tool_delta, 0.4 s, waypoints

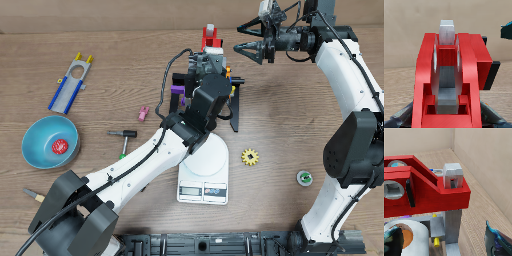R 117 522 439, -95 25 21, 21 -1 98, 60. L 33 539 374, 8 27 96, 100 0 -8, 36. Camera 792, -1 94 35, 100 1 0

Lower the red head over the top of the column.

R500500500500500500501 L500500500500501500524
